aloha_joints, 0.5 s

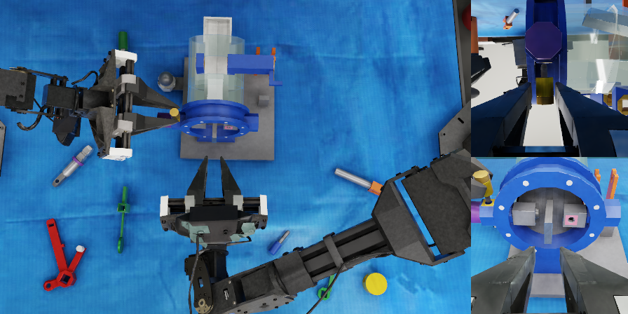R joints 26 50 -22 -65 103 125, -32 15 121, 96 3 -26, 3 -100 -1, 15. L joints 10 -8 58 -159 22 -14, 39 82 141, 2 -87 -49, 100 0 2, 12. Camera -168 -2 809, 21 -2 -98, 1 -100 2
[0.172, -0.136, 1.009, -2.774, 0.379, -0.243, 0.21, 0.455, 0.871, -0.384, -1.132, 1.798, 2.173, 0.26]

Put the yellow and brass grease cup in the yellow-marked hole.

[0.168, -0.115, 1.022, -2.827, 0.418, -0.185, 0.00, 0.455, 0.871, -0.384, -1.132, 1.798, 2.173, 0.25]
